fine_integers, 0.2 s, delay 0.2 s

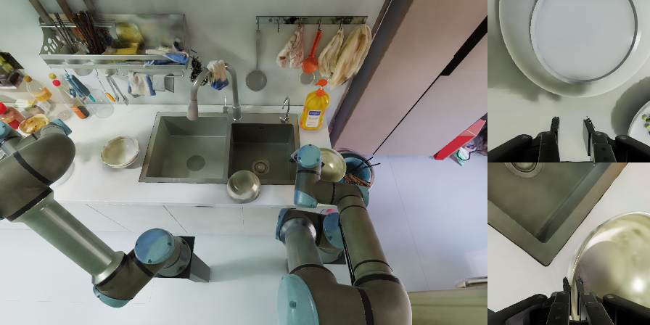R 262 -298 276, 22 -28 -93, 52 -78 35, 7. L 506 977 246, 24 31 -92, -79 61 0, 29. Camera -187 15 1229, 50 -3 -87, -8 -100 -2
26164,-29793,27580,26749,8142,1796,736,50607,97728,24596,-12141,24826,2532,2882

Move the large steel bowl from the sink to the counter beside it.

25961,-29943,26176,27005,8267,1460,42,50607,97734,24583,-12141,24825,2523,2877
